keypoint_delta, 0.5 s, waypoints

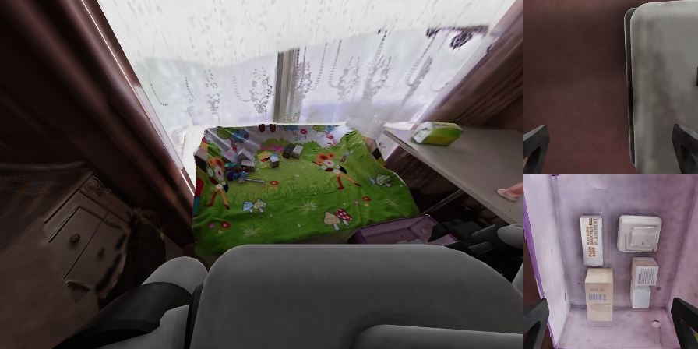R 489 424 108, -1 100 0, -22 0 98, 88. L -232 833 27, 1 98 21, 100 0 -6, 89. Base. Camera 535, 0 72 69, 100 0 0

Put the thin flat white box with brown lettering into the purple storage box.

R488472511503500496502500505 L500500498496500503505500502 B500500500
